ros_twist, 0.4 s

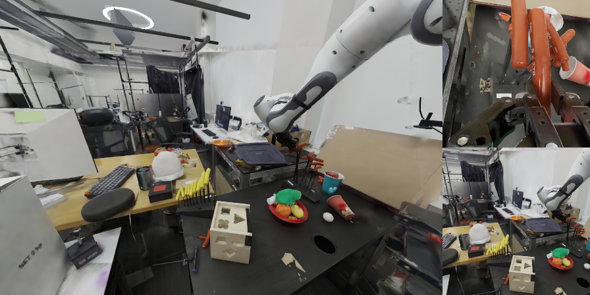R 611 -238 291, -32 -61 -73, -94 31 16, 19. Camera 325 529 564, 71 -61 -35, -65 -76 1

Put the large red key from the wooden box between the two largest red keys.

twist: {linear: {x: -0.036, y: -0.084, z: 0.010}, angular: {x: 0.32, y: -0.12, z: 0.10}}
gripper: {position: 0.000}
